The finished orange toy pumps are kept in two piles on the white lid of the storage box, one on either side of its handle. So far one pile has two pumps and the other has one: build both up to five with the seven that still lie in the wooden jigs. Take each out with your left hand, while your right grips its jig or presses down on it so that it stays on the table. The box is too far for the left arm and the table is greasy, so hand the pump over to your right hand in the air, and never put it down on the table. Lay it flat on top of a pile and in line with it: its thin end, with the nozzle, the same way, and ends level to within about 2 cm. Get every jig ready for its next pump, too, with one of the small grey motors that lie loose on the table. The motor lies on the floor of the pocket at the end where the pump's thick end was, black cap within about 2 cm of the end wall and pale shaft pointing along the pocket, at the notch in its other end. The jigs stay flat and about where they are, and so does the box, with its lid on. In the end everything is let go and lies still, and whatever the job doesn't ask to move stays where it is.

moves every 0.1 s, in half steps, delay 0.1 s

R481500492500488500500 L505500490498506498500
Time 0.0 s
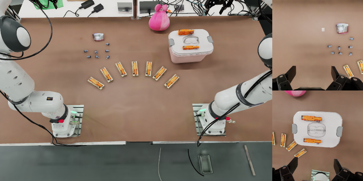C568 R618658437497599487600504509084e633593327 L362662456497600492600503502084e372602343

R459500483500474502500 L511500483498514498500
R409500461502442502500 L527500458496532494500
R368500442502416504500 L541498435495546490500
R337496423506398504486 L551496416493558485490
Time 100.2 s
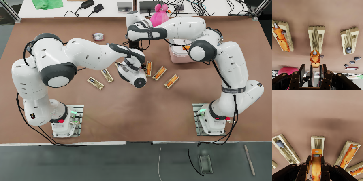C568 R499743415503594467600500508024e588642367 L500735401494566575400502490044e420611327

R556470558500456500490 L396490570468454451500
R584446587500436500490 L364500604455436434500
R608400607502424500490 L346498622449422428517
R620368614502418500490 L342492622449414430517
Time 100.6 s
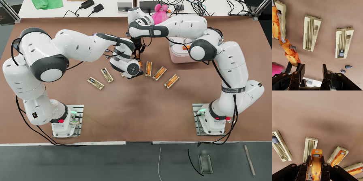C568 R509737424510594468594501534024e590641369 L483736414493581559411521460044e411607332

R633350595502418500490 L353490611453412438516
R643340571502418498490 L366490600454414446500
R662354539504418498490 L376494595453412456500
R677368516504418496490 L382496595453410462500
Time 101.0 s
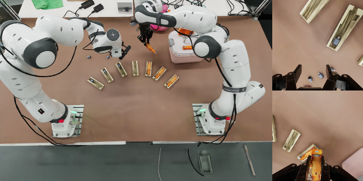C568 R527717439518595476573504568024e597634368 L458735432497595531450525417061e399605340

R704410486504418494490 L388510602454410474500
R721446467504418494490 L395528610455412482500
R741484444507416492490 L424572598463428489500
R757506426507416492490 L451610586470444494500
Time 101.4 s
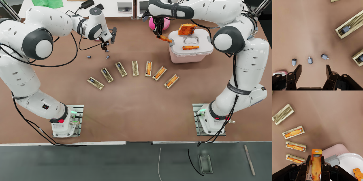C568 R554706441523596485540505592024e611614359 L437736445500600506495506400061e394609349

R755514417509420493490 L486632557482466499500
R749514417509422493490 L509634533492482501500
R702508429509438491490 L523602518500492502500
R655504444509452493490 L527566516504496500500
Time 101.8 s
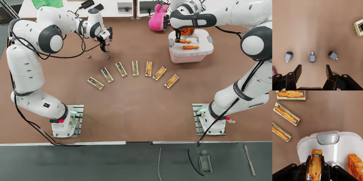C568 R588710432526596496503503600024e624598340 L434755449500600497506497400061e395618361

R585500464509470493490 L519528517506496500500
R535498485506484494490 L513506519506496500500
R508494499504492494490 L508500521506496502500
R499490508504494494490 L507506519506496502500
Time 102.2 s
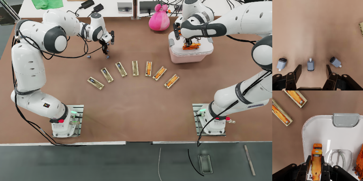C568 R597712427527596500494502600024e626594329 L435758449501600497505497400061e397622364

R499492512504494494490 L507506517506496502500
R501496512504494494490 L507504517506496502500
R501498512504496496490 L505504516506496502500
R503500512504496496490 L505504516506496502500
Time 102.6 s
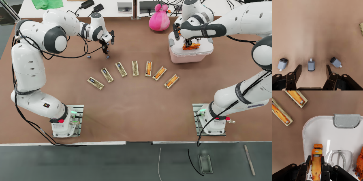C568 R597712427528596500494501600024e626594329 L435758449501600497505497400061e397622363

R503500512504496496490 L505504516506496502500
R503496512504496496490 L505504516506496502500
R503496512504496494490 L505504516506496502500
R503494512504496494490 L503506514504496502500
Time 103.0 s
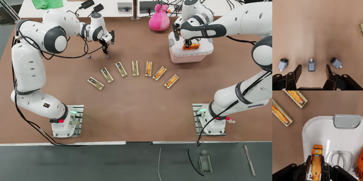C568 R597713427527596501494501600024e626594329 L436758450501600498506498400061e397622364

R503494512504496494490 L499506512
R501496510 L497506512
R498496506 L495504508
R498498504 L496502506
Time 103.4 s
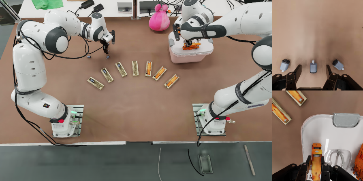C568 R597712428529596503492500600024e626594329 L436759451500600499508499400061e398623364

R498498502
hold
hold
hold
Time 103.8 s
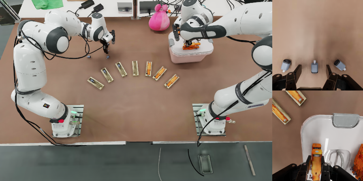C568 R597712428530595503492499600024e626594329 L436759452500600500508500400061e398623364

hold
hold
hold
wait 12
R502504498 L500504496500494500477
